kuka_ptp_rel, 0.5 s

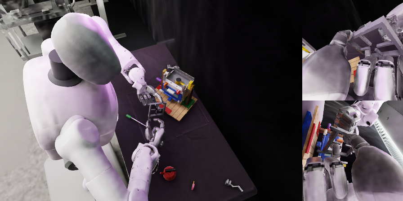R joints 48 -67 -4 109 -41 -29 30, 325 -86 123, 8 99 -9, -92 11 37, 18, tips -48 -80 194, -45 -105 193, -27 -77 96, -7 -80 91, 11 -88 81. L joints 85 -43 -21 102 49 -11 -13, 389 -40 161, 17 -97 17, -24 -21 -95, 47, tips -53 68 196, -53 126 197, -27 77 97, -6 80 92, 12 87 83. Camera 120 -559 1063, 22 52 -83, 92 -40 -1

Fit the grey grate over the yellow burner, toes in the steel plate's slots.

R: GRIP(21.3)
L: PTP_REL {A1 21.59, A2 -3.64, A3 1.85, A4 5.51, A5 -6.19, A6 -11.10, A7 -17.15}
L: GRIP(33.8)
